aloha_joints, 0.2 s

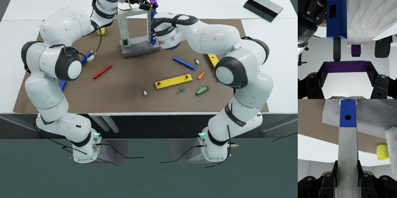R joints 14 14 24 -113 84 184 92, 632 -36 184, 62 48 -62, -61 79 0, 29. L joints -18 15 -12 -91 -66 132 -91, 653 -27 366, 21 -88 -43, 97 23 0, 71. Camera -226 3 1034, 40 0 -92, -1 -100 0
[-0.306, 0.260, -0.211, -1.580, -1.154, 2.296, -1.594, 0.81, 0.246, 0.253, 0.418, -1.980, 1.472, 3.213, 1.599, 0.33]

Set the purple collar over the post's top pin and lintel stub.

[-0.304, 0.260, -0.213, -1.590, -1.168, 2.300, -1.574, 0.36, 0.249, 0.252, 0.415, -1.988, 1.461, 3.212, 1.607, 0.00]
